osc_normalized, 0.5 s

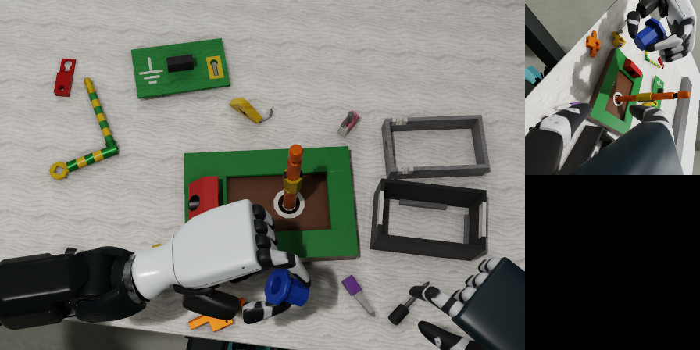R 336 -155 238, 22 75 -63, 58 41 70, 40, tips -6 62 201, 1 117 198, -12 80 139, -35 88 135, -57 99 133. L 337 -22 226, -28 -85 -45, 55 -52 65, 26, tips -15 84 185, -7 163 173, 5 111 123, 28 117 119, 51 127 115. Camera 196 -3 1006, 33 5 -94, 14 -99 0

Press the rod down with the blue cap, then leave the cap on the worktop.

[-0.010, 0.106, -0.024, 0.403, 0.392, 0.001, 0.02, 0.000, 0.000, 0.000, 0.000, 0.000, 0.000, 0.000, 0.000, 0.000, 0.000, 0.000, 0.000, 0.000, 0.000, 0.000, 0.005, 0.008, 0.001, 0.000, 0.000, 0.000, 1.00, 0.000, 0.000, 0.000, 0.000, 0.000, 0.000, 0.000, 0.000, 0.000, 0.000, 0.000, 0.000, 0.000, 0.000, 0.000]
